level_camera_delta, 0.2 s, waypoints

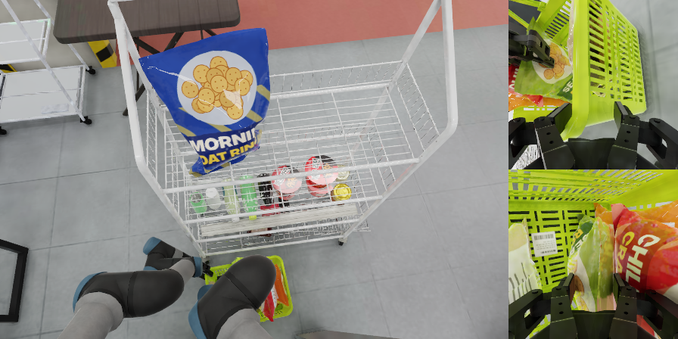R -17 1480 103, 50 86 7, 86 -51 10, 42. L -199 1494 184, 75 57 -33, -63 77 -9, 50. Camera 1651, 0 91 42, 100 -1 0

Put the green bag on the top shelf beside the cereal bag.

R502501498500500500501 L500500500500500500499
